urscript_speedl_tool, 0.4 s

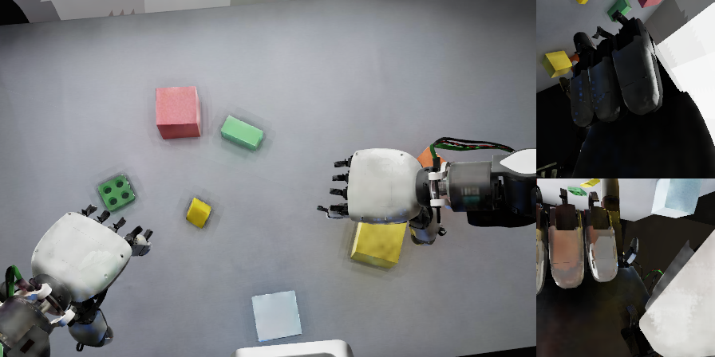R 148 901 187, -14 86 -48, 96 1 -27, 96, tips 33 137 69, 38 12 79, 26 76 4, 40 74 -8, 53 73 -26. L -186 850 92, 60 77 -23, 36 0 93, 94, tips 30 -135 73, 31 -15 78, 20 -73 12, 33 -72 -2, 47 -71 -15. Camera 974, 0 96 26, 100 0 0

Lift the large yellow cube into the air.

speedl(in_tool([0.012, 0.018, 0.025, -0.03, 0.01, -0.06]), a=5) # right
rq_move(0) # right
set_thumb([0.000, 0.000, 0.000]) # right
set_index([0.000, 0.000, 0.000]) # right
set_middle([0.000, 0.000, 0.000]) # right
set_ring([0.000, 0.000, 0.000]) # right
set_little([0.000, 0.000, 0.000]) # right
speedl(in_tool([0.000, 0.000, 0.000, 0.00, 0.00, 0.00]), a=5) # left
rq_move(0) # left
set_thumb([0.000, 0.000, 0.000]) # left
set_index([0.000, 0.000, 0.000]) # left
set_middle([0.000, 0.000, 0.000]) # left
set_ring([0.000, 0.000, 0.000]) # left
set_little([0.000, 0.000, 0.000]) # left
